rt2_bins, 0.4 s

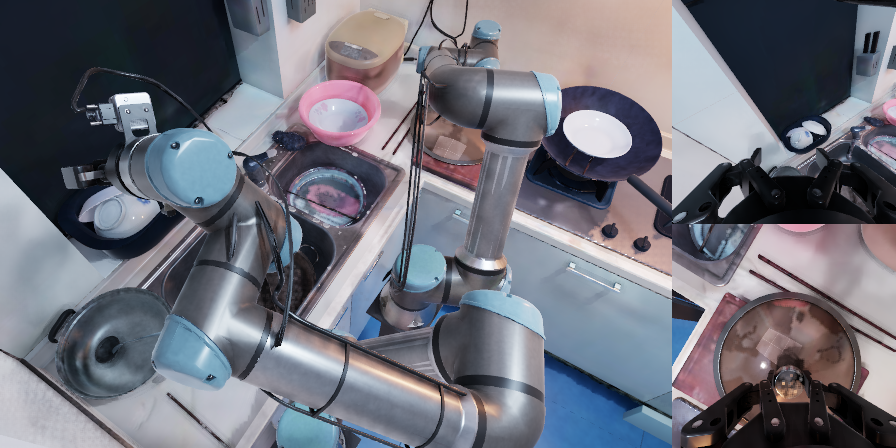R 177 -863 290, 0 0 -100, 56 -83 0, 48. L 393 127 813, 81 -6 -59, -33 -87 -36, 88. Camera -127 299 1315, 32 -46 -83, -82 -57 0

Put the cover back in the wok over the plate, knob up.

0 128 128 157 128 128 128 232 128 128 128 128 128 128 0
